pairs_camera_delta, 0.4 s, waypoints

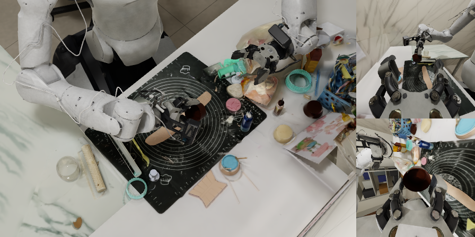R 46 -21 1386, 78 -10 61, -30 80 52, 69. L 196 -150 1348, -79 44 -42, -60 -72 36, 90. Camera 1424, 0 -45 -89

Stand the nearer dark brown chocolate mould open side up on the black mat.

R: position x=+1 y=+34 z=+51 rotation rx=-21.6 ry=-18.8 rz=-1.3 grip=-41 | L: position x=+0 y=+0 z=+0 rotation rx=+0.1 ry=+0.0 rz=+0.0 grip=-1
